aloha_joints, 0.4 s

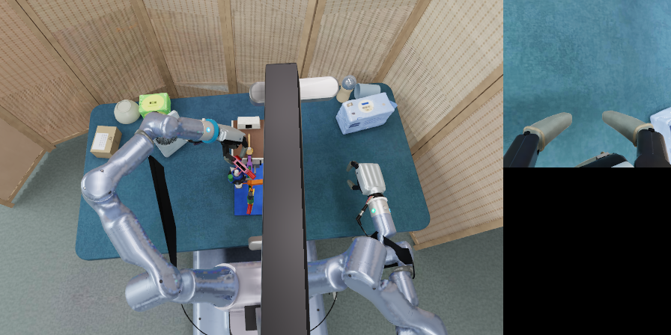R joints -37 -102 73 -113 16 -10 217, 332 -347 185, 36 33 -87, 93 -5 36, 29, tips 3 73 131, 5 125 138, -7 87 84, -25 86 81, -44 91 80. L joints -77 -56 -39 -72 38 -46 8, 375 45 296, -65 -13 -75, 60 -69 -41, 29, tips -1 68 136, 1 121 144, 11 83 87, 29 84 82, 48 90 80. Camera -38 22 1253, 37 -2 -93, -8 -100 -1
[-1.352, -0.982, -0.684, -1.254, 0.656, -0.800, 0.135, 0.29, -0.001, 0.068, 0.136, 0.001, 0.121, 0.144, 0.011, 0.083, 0.087, 0.029, 0.084, 0.082, 0.048, 0.090, 0.080, -0.642, -1.772, 1.272, -1.964, 0.278, -0.171, 3.790, 0.29, 0.003, 0.073, 0.131, 0.005, 0.125, 0.138, -0.007, 0.087, 0.084, -0.025, 0.086, 0.081, -0.044, 0.091, 0.080]

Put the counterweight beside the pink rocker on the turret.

[-1.351, -1.004, -0.676, -1.248, 0.666, -0.782, 0.143, 0.00, -0.001, 0.068, 0.136, 0.001, 0.121, 0.144, 0.011, 0.083, 0.087, 0.029, 0.084, 0.082, 0.048, 0.090, 0.080, -0.642, -1.772, 1.272, -1.964, 0.278, -0.171, 3.790, 0.29, 0.003, 0.074, 0.131, 0.005, 0.125, 0.138, -0.007, 0.087, 0.084, -0.025, 0.086, 0.081, -0.044, 0.091, 0.080]
